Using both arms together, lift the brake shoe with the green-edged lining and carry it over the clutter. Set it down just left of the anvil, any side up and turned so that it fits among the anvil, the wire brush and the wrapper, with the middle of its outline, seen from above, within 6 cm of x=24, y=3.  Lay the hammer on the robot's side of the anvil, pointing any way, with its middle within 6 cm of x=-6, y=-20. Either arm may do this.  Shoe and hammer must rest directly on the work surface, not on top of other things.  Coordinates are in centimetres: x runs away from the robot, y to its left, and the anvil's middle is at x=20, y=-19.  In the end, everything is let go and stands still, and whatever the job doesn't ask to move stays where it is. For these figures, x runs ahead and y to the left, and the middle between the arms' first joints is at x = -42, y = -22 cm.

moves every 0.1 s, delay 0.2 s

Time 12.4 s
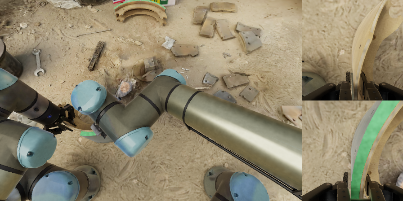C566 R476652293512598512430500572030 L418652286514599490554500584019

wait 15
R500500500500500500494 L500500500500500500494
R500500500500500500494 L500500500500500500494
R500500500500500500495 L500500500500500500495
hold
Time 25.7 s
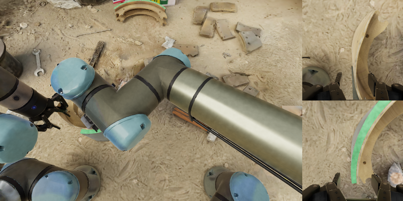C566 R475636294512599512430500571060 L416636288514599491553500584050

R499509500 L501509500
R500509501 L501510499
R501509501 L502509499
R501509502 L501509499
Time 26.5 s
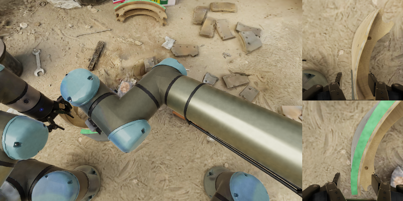C566 R474644294512599512430500571060 L416644289514599491553500585050

R500505501 L501506500
R500505501500500500488 L501505499500500500483
R500505501500500500488 L501505500500500500483
R500506501500500500489 L501505499500500500484
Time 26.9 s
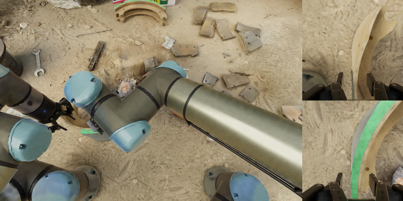C566 R475646294513599512430500571051 L417646288514599491553500585045

R500505501 L501505500
R500504501 L501504499
R501503501 L501504500
R501503501 L500504500
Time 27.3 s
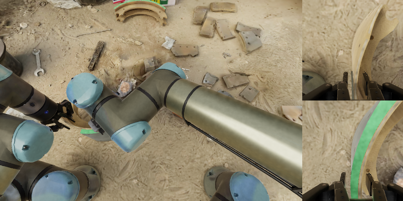C566 R475648295513599512430500572039 L417648288514599491553500585028

R500503500 L500503500
R500503501 L500503499
R500503500 L500503499
R500503500 L501503500
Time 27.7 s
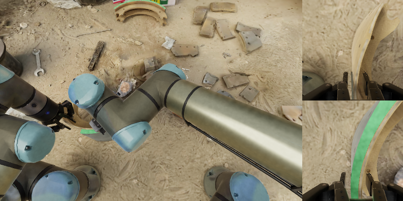C566 R475649295513599512430500572039 L417650288514599491553500585028

R500502500 L501503500
R500502501 L501503500
R500502501 L500503499
R500503501 L500503500
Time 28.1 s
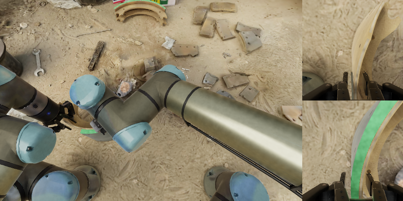C566 R475650295513599512430500572039 L417651288514599491553500585028

R500503500 L500503500
R500503501 L501503500
L501502499
R500501501501500500492 L501501500499500500491
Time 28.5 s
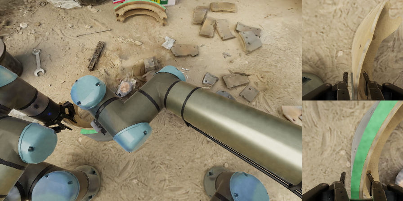C566 R475651295513599512430500572039 L417652288514599491553500585028

R500500500501500500492 L500500500500500500491
R500500500500500500493 L500500500500500500493
hold
hold
